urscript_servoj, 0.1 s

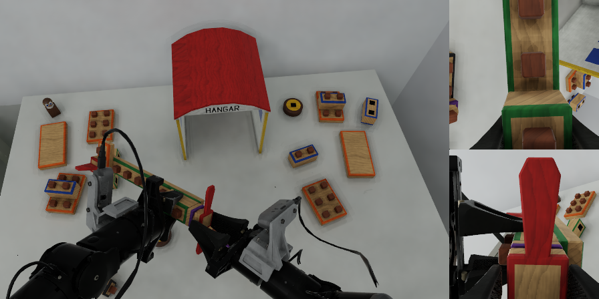R joints 68 86 -29 33 -50 18, 222 47 206, 70 71 -12, 52 -61 -60, 42. L joints -35 66 -36 -16 13 -81, 268 98 194, 59 -49 -64, 62 -25 75, 31. Camera 31 36 772, 50 -6 -86, -11 -99 0
servoj([1.1893, 1.5018, -0.5121, 0.5728, -0.8779, 0.3059]) # right
rq_move(142) # right
servoj([-0.6043, 1.1543, -0.6249, -0.2746, 0.2222, -1.4099]) # left
rq_move(170) # left

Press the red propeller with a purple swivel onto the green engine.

servoj([1.2121, 1.4615, -0.4687, 0.6011, -0.8875, 0.2901]) # right
rq_move(139) # right
servoj([-0.6111, 1.1275, -0.6051, -0.2095, 0.2370, -1.3925]) # left
rq_move(255) # left
